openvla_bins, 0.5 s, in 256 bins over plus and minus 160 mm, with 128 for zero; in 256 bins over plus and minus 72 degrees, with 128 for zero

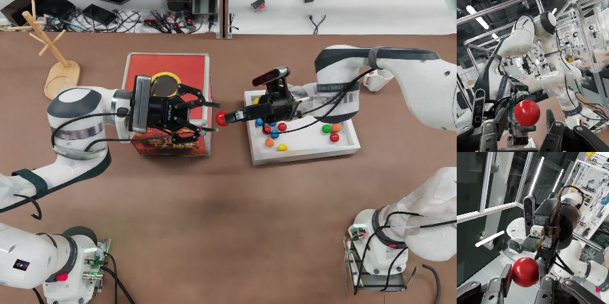R -6 -77 634, -86 25 -44, -45 -1 89, 35. L -30 -79 631, 100 9 -1, -9 100 -4, 52. Camera 1027, 2 -38 -92

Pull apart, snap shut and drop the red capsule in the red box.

128 127 128 128 128 128 1 129 129 128 128 128 128 156
